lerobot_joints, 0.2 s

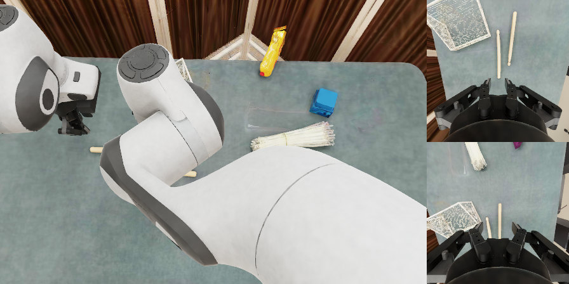R joints 15 13 21 -120 -8 132 88, 475 78 189, 3 -2 -100, -100 3 -3, 70. L joints 4 4 1 -131 -2 135 48, 525 293 192, 2 -2 -100, -100 -5 -2, 36. Camera 221 -18 852, 38 1 -92, 6 -100 2
{"right_j1.pos": 14.5, "right_j2.pos": 12.6, "right_j3.pos": 21.3, "right_j4.pos": -120.2, "right_j5.pos": -8.4, "right_j6.pos": 132.4, "right_j7.pos": 87.9, "right_grip.pos": 82, "left_j1.pos": 3.7, "left_j2.pos": 4.1, "left_j3.pos": 1.4, "left_j4.pos": -130.7, "left_j5.pos": -1.9, "left_j6.pos": 135.4, "left_j7.pos": 48.4, "left_grip.pos": 42}

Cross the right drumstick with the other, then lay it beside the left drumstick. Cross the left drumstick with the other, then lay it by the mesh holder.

{"right_j1.pos": 13.3, "right_j2.pos": 11.3, "right_j3.pos": 22.4, "right_j4.pos": -120.9, "right_j5.pos": -5.6, "right_j6.pos": 131.1, "right_j7.pos": 84.9, "right_grip.pos": 83, "left_j1.pos": 3.6, "left_j2.pos": 3.6, "left_j3.pos": 1.7, "left_j4.pos": -130.4, "left_j5.pos": -0.5, "left_j6.pos": 133.7, "left_j7.pos": 47.6, "left_grip.pos": 43}
